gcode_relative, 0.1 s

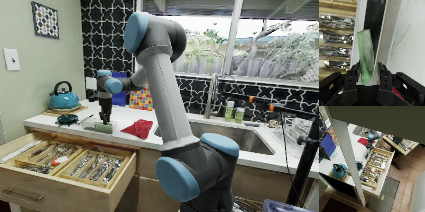R 681 -49 323, 5 -7 -100, 55 -83 8, 34. Camera -123 483 703, 59 -76 -27, -78 -62 7

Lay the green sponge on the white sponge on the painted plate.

G91 G1 X0.0 Y0.0 Z0.0 A-0.3 B0.1 C0.1 S0.0
